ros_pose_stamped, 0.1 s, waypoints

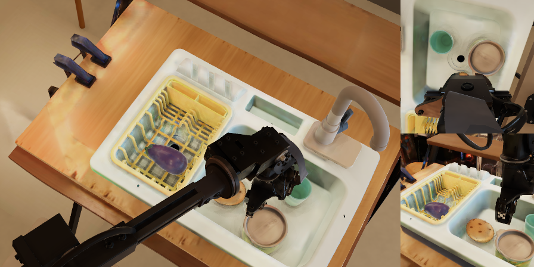R 287 -132 97, -1 -3 -100, -99 -12 1, 24. Camera 52 -165 790, 36 20 -91, 48 -87 0
pose: {position: {x: 0.2867, y: -0.1320, z: 0.0972}, orientation: {x: 0.748, y: -0.663, z: 0.007, w: 0.016}}
gripper: {position: 0.0239}

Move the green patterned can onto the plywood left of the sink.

pose: {position: {x: 0.2866, y: -0.1526, z: 0.0972}, orientation: {x: 0.745, y: -0.666, z: 0.009, w: 0.020}}
